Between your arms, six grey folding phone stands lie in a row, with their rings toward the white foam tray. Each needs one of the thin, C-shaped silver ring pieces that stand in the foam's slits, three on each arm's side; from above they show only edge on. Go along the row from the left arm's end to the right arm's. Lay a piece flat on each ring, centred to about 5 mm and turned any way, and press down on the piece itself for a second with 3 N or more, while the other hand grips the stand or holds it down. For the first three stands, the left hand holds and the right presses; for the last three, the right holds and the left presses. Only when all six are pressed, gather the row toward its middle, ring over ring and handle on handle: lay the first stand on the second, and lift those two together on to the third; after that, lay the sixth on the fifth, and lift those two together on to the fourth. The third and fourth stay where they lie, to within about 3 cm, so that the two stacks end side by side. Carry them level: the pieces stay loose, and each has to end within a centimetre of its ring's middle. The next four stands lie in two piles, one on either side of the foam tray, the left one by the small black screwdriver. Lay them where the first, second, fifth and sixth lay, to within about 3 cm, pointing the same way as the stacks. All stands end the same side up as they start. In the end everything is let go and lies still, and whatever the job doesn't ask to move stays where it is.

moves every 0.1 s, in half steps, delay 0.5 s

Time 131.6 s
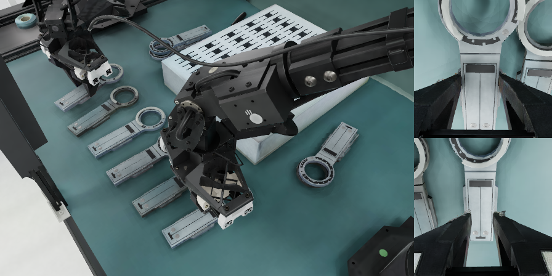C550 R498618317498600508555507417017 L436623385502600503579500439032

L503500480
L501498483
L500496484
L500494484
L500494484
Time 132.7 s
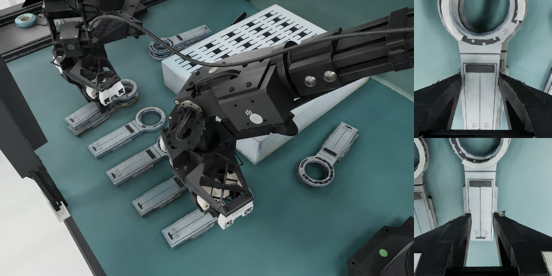C550 R498618317498600508555507417017 L443625376502600503575501434032

hold
hold
hold
L498498499500502500519
L500498500498502499519
L500498500500500500516
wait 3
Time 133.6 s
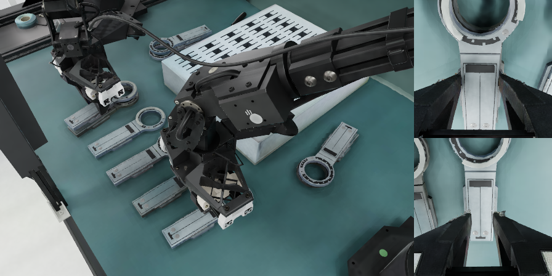C550 R498618317498600508555507417017 L443625375502600501575500434032

hold
L500504500
L500510500
L500518500
L499526502
L498528506
L498526509
L497520510
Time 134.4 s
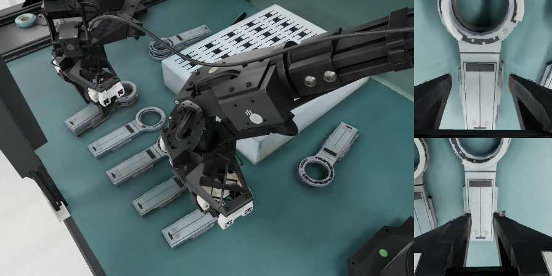C550 R498618317498600508555507417017 L443625374502600501575500434049

L497516513
L497514513
L497516513
L497514513
L499510512
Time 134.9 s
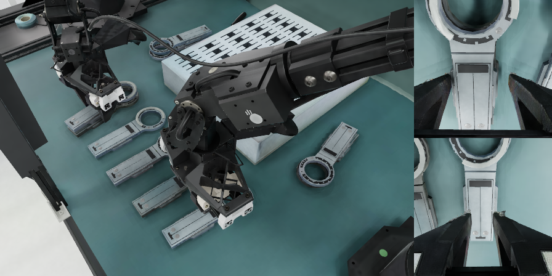C550 R498618317498600508555507417017 L443627373502600499575498434049

L498508509
L498504503
hold
hold
hold
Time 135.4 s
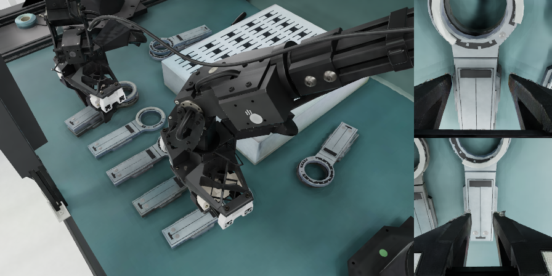C550 R498618317498600508555507417017 L443628374502600500575499434049

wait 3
L500502500500500500460
L500500500498500499460
L500500500498500499464
L502500501500500500469
L500500500500500500469
L500500500500500500469
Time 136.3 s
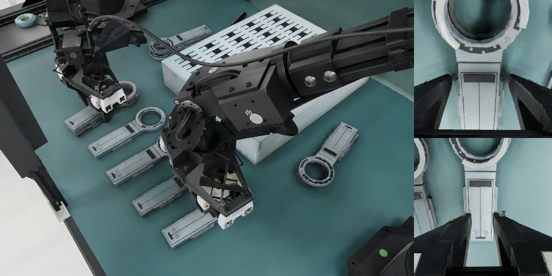C550 R498618317498600508555507417017 L443629374502600501575499434043

L499498502
L500496500
L500488500
L500478500
L510468490
L519456476
L532454456493502499490
L546458447493504499490
L554470441494510498490
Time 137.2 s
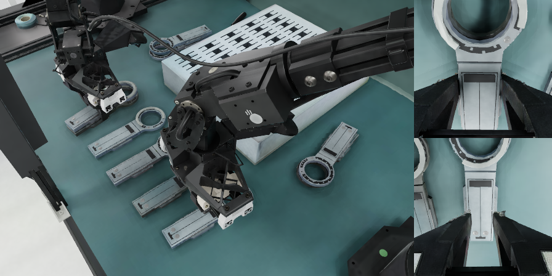C550 R498618317498600508555507417017 L443629375502600502575500434032

L557482440496516499490
L550490445496518499490
L543496455496516499490
L532498466494510498490
L521498476494506498490
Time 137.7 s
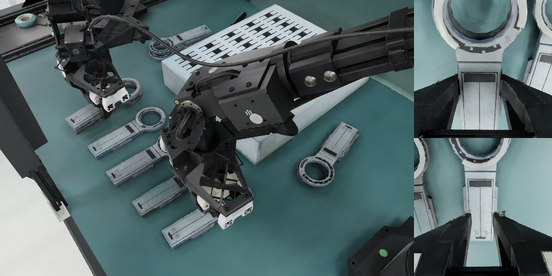C550 R498618317498600508555507417017 L447624370501600503573501431032

L515496481494502498490
L514494486
L511494489
L511494489
L511494489
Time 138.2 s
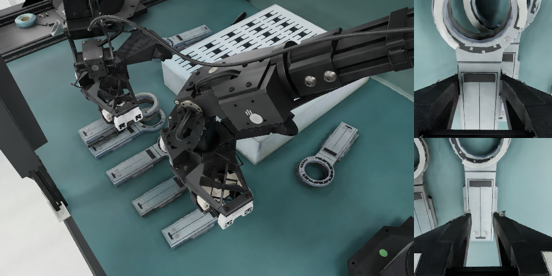C550 R498618317498600508555507417017 L454625363501600503564501423032

L510494490
L510494490
L509496492
L508492493
L505492497
L501494496
L502494497
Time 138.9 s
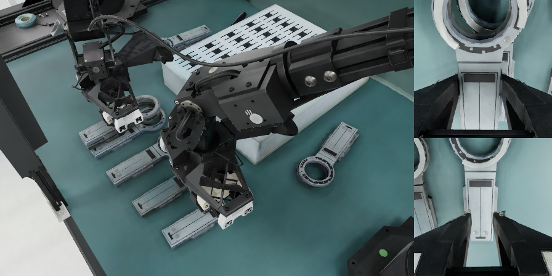C550 R498618317498600508555507417017 L454626362501600502563500423032

L498496499
hold
hold
R498500499500500500534 L500498500500500500514
R498500499500500500534 L498498499500500500513
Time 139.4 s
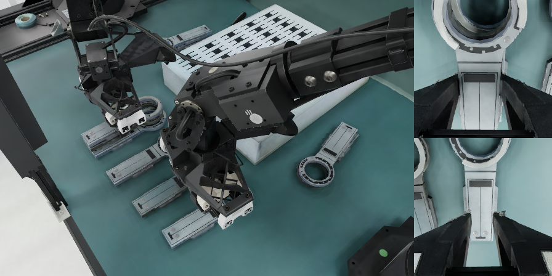C550 R498618317498600508555507417017 L455625361502600500564499423032

R498500499500500500521 L498498499500500500511
hold
hold
hold
hold
L500488500
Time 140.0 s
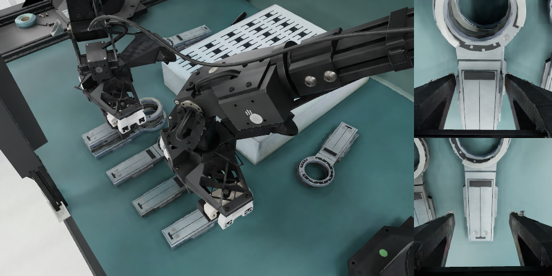C550 R498618317498600508555507417048 L456625361502600500564499423043

L500478500
L500456500
L501436498
R502504501 L502434504498508499500
R500506500 L504438511500516500500
R500518503 L512454533500542500500
R502530501500502500500 L520468549500562500500
